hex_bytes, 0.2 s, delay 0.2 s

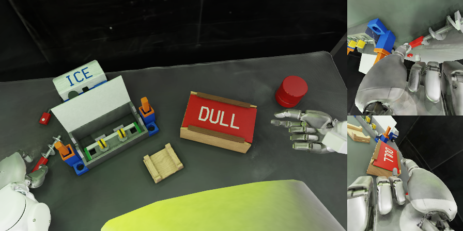R 269 651 312, -96 4 26, -2 -100 8, 26, tips -47 -76 198, -44 -110 197, -25 -78 96, -5 -80 91, 14 -87 81. L -378 735 215, -2 92 39, -87 -21 44, 24, tips -46 78 195, -45 111 195, -26 76 99, -5 79 94, 13 84 83. Camera 784, 0 90 44, 100 0 0

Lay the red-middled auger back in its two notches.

800800800800800800B6580080080080080080080080080080080080080080080080F7F184A800800800C17800800800800800800800800800800800800800800800
